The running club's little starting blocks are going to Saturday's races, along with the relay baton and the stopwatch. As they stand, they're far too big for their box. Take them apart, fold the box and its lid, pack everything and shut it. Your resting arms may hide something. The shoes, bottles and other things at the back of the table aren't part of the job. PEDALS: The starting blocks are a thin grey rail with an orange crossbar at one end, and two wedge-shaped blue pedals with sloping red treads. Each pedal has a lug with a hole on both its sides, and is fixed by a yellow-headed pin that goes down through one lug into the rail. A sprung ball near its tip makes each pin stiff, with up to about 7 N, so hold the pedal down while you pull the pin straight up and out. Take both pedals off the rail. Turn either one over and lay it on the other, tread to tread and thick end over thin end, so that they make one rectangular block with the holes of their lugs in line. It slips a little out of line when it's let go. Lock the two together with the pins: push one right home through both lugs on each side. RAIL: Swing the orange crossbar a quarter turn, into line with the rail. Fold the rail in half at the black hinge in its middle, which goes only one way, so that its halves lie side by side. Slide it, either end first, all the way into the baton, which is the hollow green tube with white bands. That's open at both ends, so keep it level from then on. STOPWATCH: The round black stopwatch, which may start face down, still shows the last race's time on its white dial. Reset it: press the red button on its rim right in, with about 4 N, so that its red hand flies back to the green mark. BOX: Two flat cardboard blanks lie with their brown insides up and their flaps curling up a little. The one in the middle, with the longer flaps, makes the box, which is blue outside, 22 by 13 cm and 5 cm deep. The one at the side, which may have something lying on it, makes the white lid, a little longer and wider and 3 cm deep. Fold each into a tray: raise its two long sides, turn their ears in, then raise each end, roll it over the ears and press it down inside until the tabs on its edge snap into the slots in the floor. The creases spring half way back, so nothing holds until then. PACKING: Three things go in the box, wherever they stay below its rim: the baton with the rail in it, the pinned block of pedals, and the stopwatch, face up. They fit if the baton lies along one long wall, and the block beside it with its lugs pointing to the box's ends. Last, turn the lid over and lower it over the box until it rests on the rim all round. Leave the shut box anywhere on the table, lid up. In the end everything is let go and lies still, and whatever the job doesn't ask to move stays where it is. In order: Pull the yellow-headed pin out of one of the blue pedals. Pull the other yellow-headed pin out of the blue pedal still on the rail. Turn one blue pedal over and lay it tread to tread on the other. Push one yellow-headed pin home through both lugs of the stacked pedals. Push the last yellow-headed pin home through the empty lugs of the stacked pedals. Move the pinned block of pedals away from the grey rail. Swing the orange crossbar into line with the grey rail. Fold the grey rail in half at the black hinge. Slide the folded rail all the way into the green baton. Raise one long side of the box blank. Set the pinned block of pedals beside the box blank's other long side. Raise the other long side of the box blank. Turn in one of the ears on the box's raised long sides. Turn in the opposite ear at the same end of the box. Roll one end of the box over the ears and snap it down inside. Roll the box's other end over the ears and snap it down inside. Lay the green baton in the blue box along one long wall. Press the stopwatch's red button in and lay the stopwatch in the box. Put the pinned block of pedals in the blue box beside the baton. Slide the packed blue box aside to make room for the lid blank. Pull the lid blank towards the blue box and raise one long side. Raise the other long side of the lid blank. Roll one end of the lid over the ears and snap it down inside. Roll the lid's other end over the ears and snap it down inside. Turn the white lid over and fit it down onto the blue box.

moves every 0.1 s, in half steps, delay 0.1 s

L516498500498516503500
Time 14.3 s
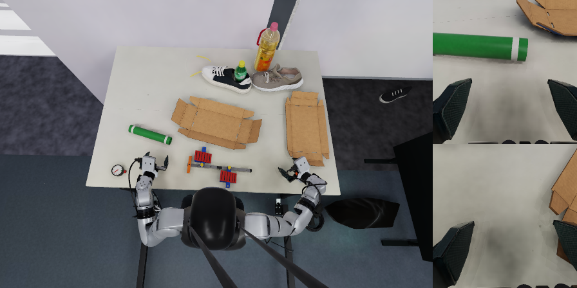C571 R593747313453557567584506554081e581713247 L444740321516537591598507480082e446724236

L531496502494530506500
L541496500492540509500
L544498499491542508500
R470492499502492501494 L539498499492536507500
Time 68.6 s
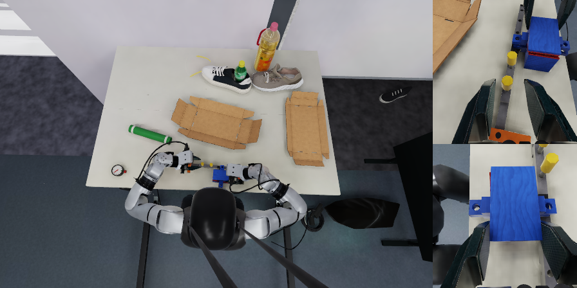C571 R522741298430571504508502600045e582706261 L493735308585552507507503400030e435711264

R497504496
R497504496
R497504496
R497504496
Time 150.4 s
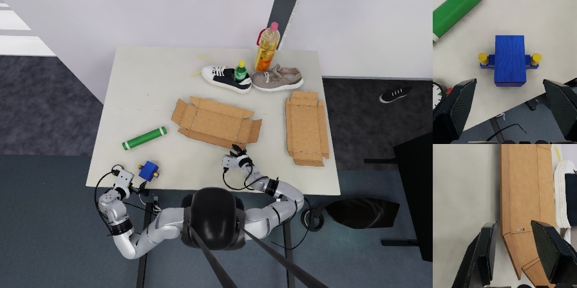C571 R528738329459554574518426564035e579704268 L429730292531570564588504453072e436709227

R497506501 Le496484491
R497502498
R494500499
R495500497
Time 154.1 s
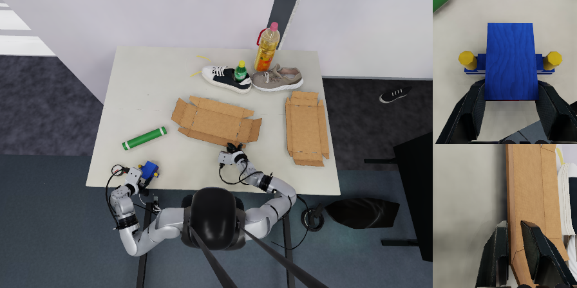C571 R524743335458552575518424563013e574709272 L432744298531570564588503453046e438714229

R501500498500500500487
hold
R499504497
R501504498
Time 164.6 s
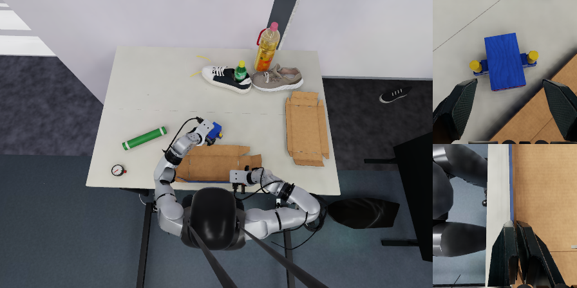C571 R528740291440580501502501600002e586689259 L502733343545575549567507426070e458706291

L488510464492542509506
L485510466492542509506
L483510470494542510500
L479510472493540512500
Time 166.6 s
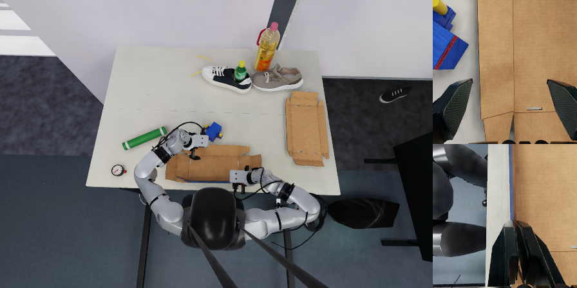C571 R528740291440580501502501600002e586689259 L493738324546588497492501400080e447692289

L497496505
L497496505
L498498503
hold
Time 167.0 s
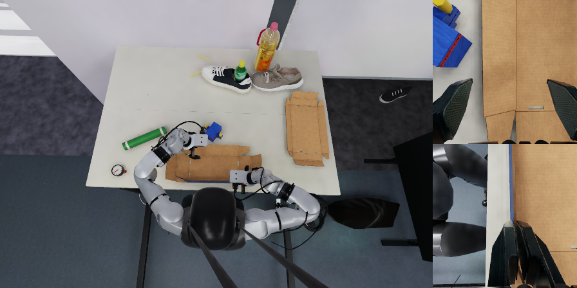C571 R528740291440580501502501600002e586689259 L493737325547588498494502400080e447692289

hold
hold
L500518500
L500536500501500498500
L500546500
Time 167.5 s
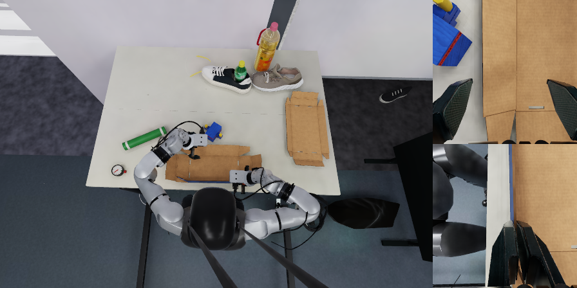C571 R528740291440580501502501600002e586689259 L493739325547588498494501400080e447693289

L503546499
L504544500
L503544499
L500530491
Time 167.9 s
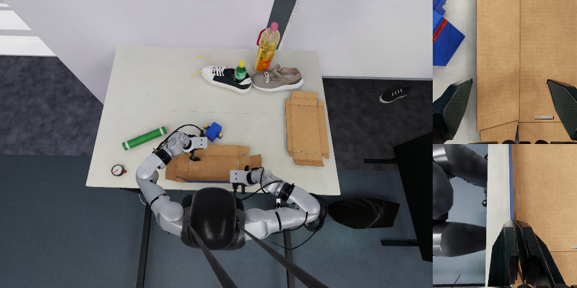C571 R528740291440580501502501600002e586689259 L493747325548588499494502400080e447697288

L500514479
L502504480
L502502488
L506492485
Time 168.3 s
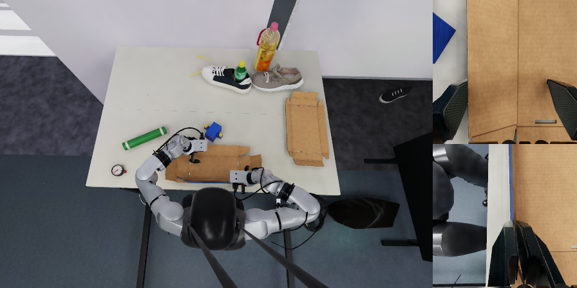C571 R528740291440580500502501600002e586689259 L492749324547588500495503400080e446698287

L505482480
L505476471
L505476466
L507478463
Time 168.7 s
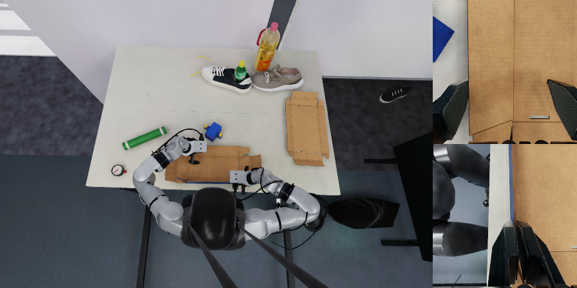C571 R528740291440580500501501600002e586689259 L492746321547588501495504400081e444696286

L508480461
L507484458495502497500
L508488454495502497500
L508496449495502497500
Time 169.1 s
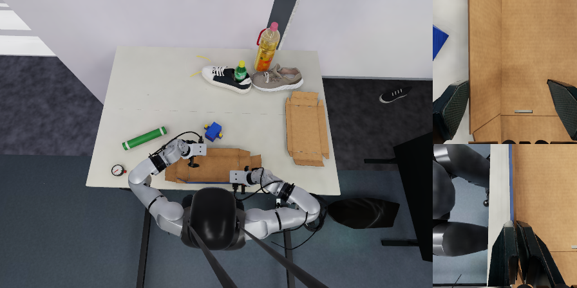C571 R528740291440580499501501600002e586689259 L492742317547588502495505400081e441694284

L505502446494502499500
L507508442492504498500
L507512439492504498500
L505510466492502498485
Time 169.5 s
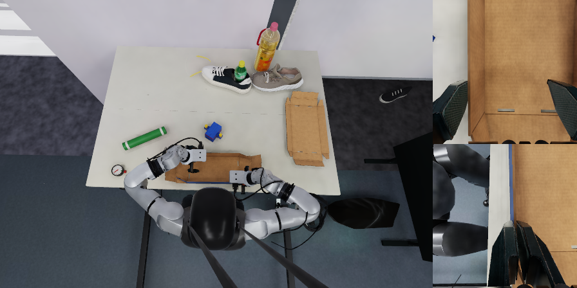C571 R528740291440580500501501600002e586689259 L492742310547588503496506400081e439694281

L506506494491502500485
L506504515491502500475
L503506523494504499482
L502506524496504500474
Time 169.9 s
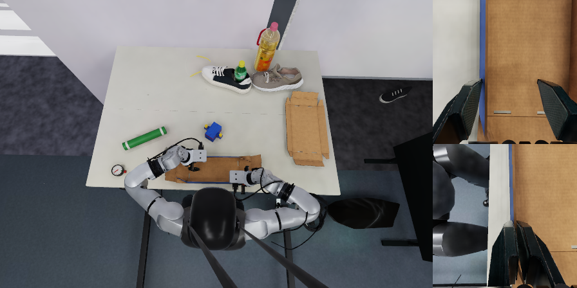C571 R528740291440580500501501600002e586689259 L492742311548588502496504400055e439694282

L501506526497502501482
L501504526497502501474
L501504523497502501482
L499506518496502500491
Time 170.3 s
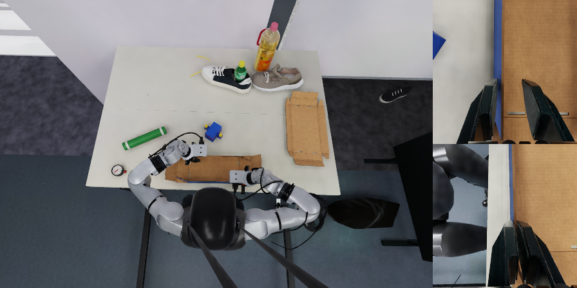C571 R528740291440580500502501600002e586689259 L493742317548588501495504400022e441694284

L500506509
L501506507497502501483
L501504507499502502483
L502504508497502501495
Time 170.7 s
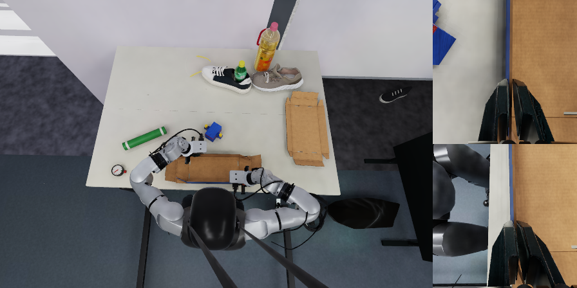C571 R528740291440580499501502600002e586689259 L492742320548588501496504400004e443695285

L502504508
L502504508
L501504503
hold
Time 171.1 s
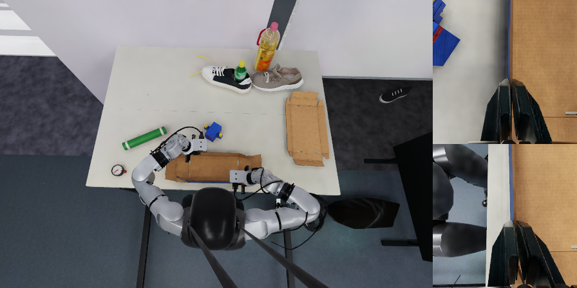C571 R528740291440580501502501600002e586689259 L493742322548588500495502400002e444695287

hold
hold
hold
hold
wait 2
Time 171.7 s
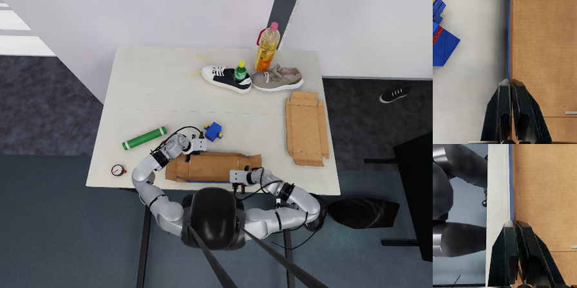C571 R528740291440580501502501600002e586689259 L493742322548588499495502400002e444695287

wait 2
R500496500 L501496498
R500490500 L501490498
R500490500 L499492497
R500494500 L499494497
R501498519 L500496516
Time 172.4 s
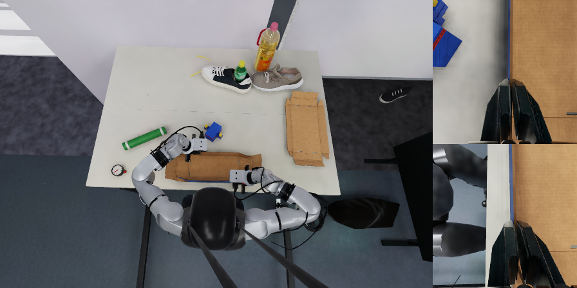C571 R528739292439580501502500600002e586689260 L493741322548588500494503400002e445694287

R502498538 L501496535
R502500549 L504496550
R505502553 L500498553
R503502552 L503498552
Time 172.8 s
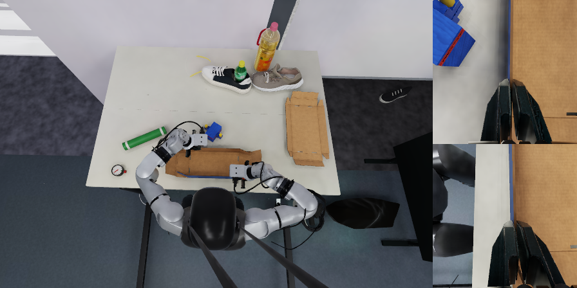C571 R528739298440580500502501600002e584691263 L493741328548588500495503400002e449694290

R504502555 L499498555
R502504545 L498498545
R501504535 L499500534
R500506521 L498502520
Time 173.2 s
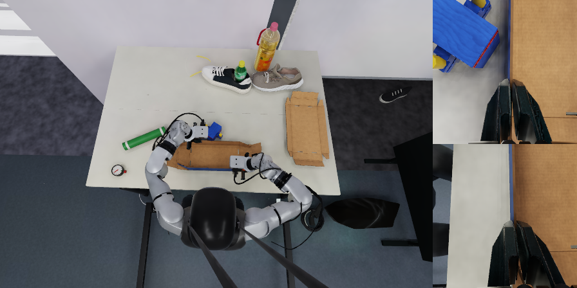C571 R528740306440580500503502600002e582694268 L493742336548588500494503400002e456694294

R501508514 L497504514
R501506507 L499504506
R498502503 L498504503
L499504502499500502514
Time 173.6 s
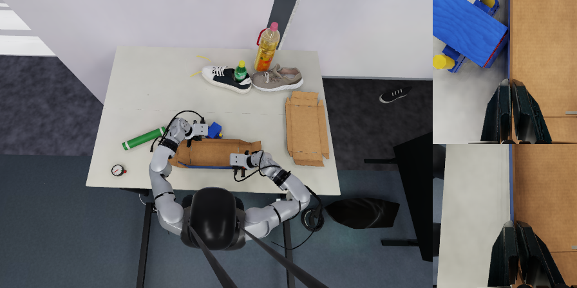C571 R529740308439579500502501600002e581695269 L493742338549587499494502400003e459695295

L500504500499500502509
L500502500499498502505
hold
hold
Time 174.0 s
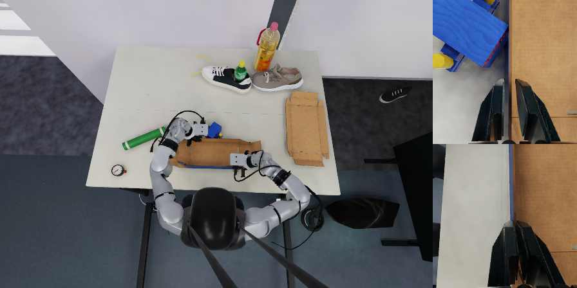C571 R528740308439579500502501600002e581695269 L493742339548588499494502400011e460695295

hold
L500498500501500498511
L499498502501500498511
L500498500500500500506
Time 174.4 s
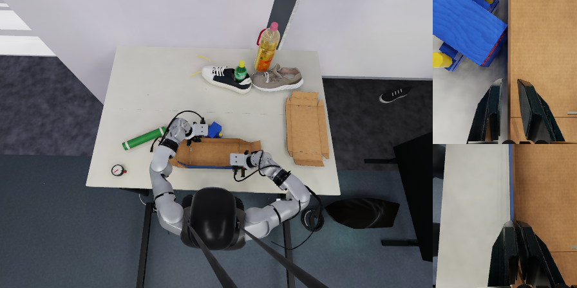C571 R528740308439580500502501600002e581695270 L493742339547588499494502400019e460695295

hold
hold
hold
L494470499
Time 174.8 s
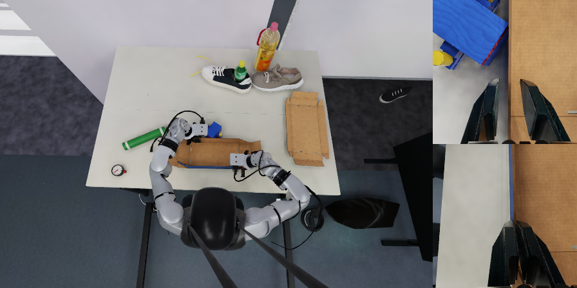C571 R528740308439580500502501600002e581695270 L493742339547588500495502400022e459694295

L484442500502504501500
L482432499
L485458498508514502500
L484482500513524505500
